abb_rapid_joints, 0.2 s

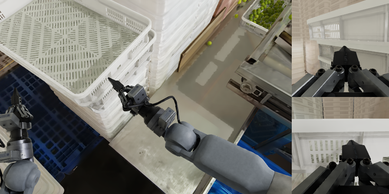R joints 43 64 -79 105 97 24 6, 495 238 681, 35 93 14, 94 -35 0, 0. L joints 102 -58 -75 -137 -43 5 -27, 377 554 624, 83 49 27, 51 -86 0, 0. Camera 181 2 1263, 44 16 -88, 33 -94 0
T_ROB_R: MoveAbsJ [43.4,63.6,-79.4,104.6,97.1,23.6,5.5], vmax, fine, tool0;
T_ROB_R: g_MoveTo 0.0;
T_ROB_L: MoveAbsJ [102.1,-57.8,-75.4,-137.0,-43.1,5.0,-27.4], vmax, fine, tool0;
T_ROB_L: g_MoveTo 0.0;

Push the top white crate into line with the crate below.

T_ROB_R: MoveAbsJ [43.4,64.3,-79.5,105.3,96.5,23.9,6.5], vmax, fine, tool0;
